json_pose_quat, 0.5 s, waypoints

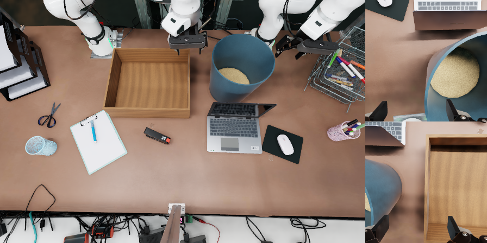R 315 53 337, -2 8 -100, 0 -100 -8, 89. L 325 474 335, -3 -7 -100, -4 -100 7, 89. Camera 833 30 931, -32 0 -95, -2 100 0
{"right": {"position": [0.315, 0.053, 0.337], "rotation": [0.041, -0.999, 0.001, 0.010], "gripper": 0.089}, "left": {"position": [0.325, 0.474, 0.335], "rotation": [0.034, 0.999, -0.022, -0.017], "gripper": 0.089}}

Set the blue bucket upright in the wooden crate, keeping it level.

{"right": {"position": [0.276, 0.164, 0.321], "rotation": [0.050, -0.999, 0.010, 0.003]}, "left": {"position": [0.280, 0.463, 0.322], "rotation": [0.049, 0.999, -0.009, 0.000]}}
